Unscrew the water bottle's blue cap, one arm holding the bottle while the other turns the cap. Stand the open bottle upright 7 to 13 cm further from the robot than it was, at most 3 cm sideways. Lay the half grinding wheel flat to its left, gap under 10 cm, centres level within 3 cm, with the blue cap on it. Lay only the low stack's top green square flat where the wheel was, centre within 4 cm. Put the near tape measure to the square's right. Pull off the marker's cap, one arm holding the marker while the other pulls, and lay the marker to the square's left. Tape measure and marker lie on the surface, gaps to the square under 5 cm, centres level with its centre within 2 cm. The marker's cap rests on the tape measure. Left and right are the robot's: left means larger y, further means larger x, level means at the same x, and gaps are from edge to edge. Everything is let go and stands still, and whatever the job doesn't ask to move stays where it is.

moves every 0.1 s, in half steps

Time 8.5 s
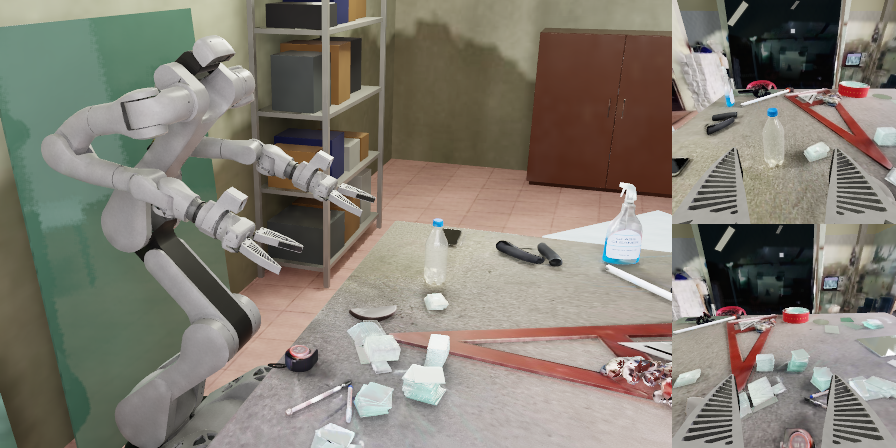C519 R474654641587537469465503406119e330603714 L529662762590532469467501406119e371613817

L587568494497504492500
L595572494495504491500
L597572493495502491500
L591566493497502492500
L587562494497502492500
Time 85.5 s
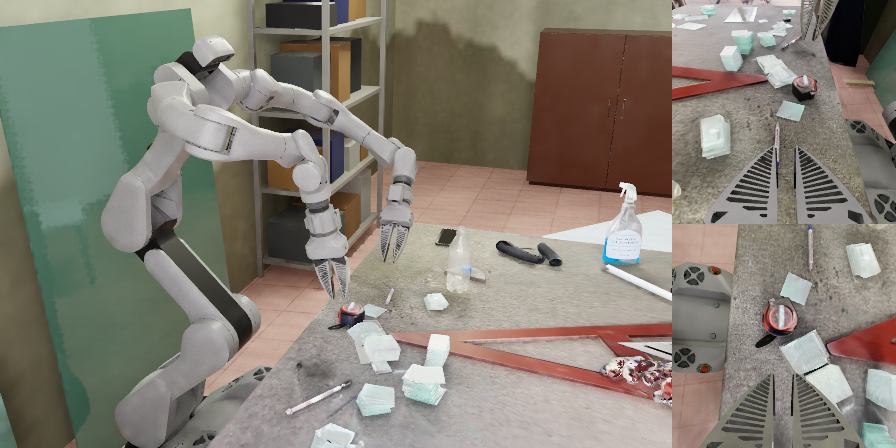C519 R504687664520598503595482473023e434580609 L541698739482567428403501525022e493590830

L502496499
hold
hold
hold
hold
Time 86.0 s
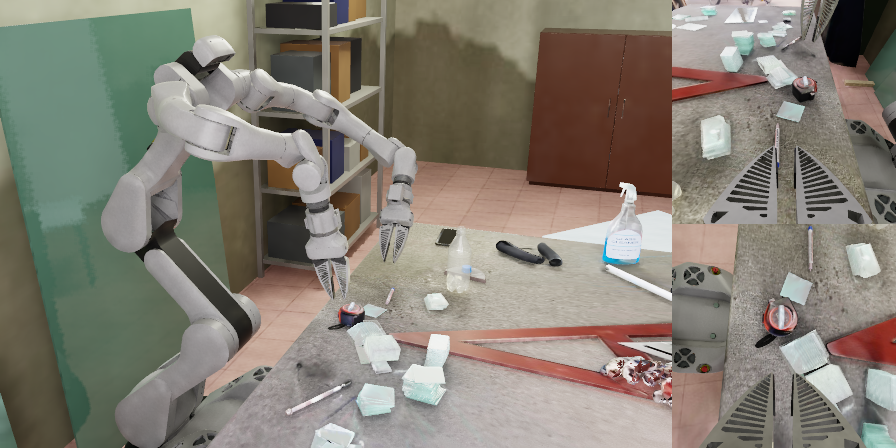C519 R504687664520598503595482473023e434580609 L541698739483567428403501525022e493590830

hold
hold
hold
hold
hold
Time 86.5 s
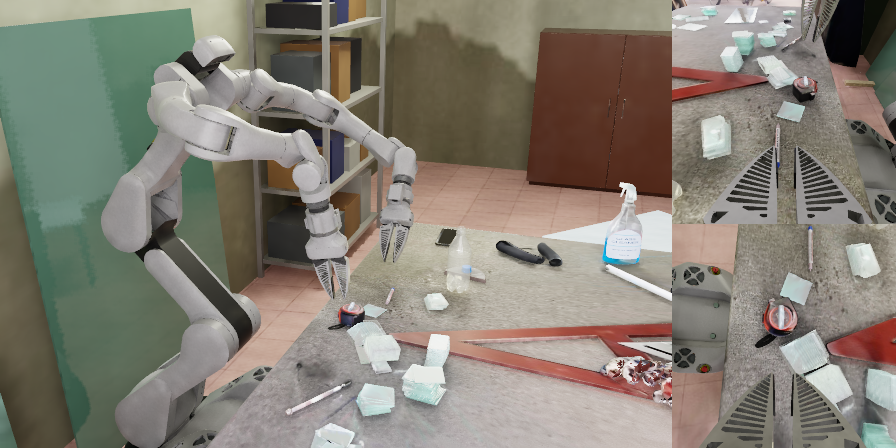C519 R504687664520598503595482473023e434580609 L541698739483567428403501525022e493590830

hold
hold
hold
hold
hold
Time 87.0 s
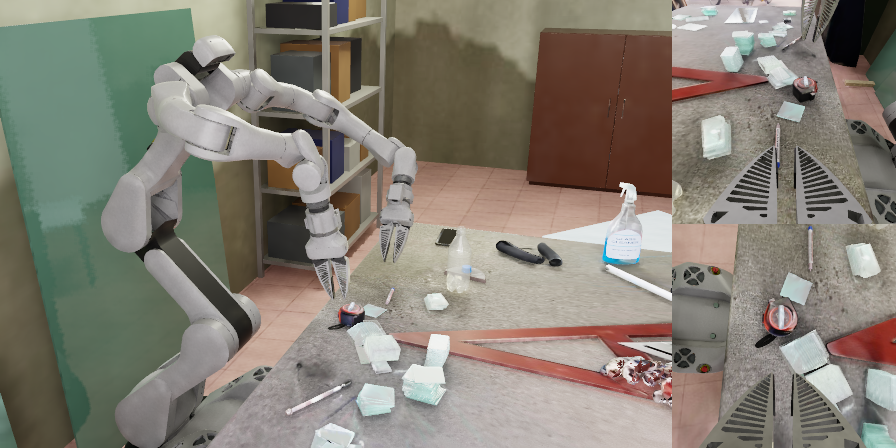C519 R504687664520598503595482473023e434580609 L541698739483567428403501525022e493590830

done
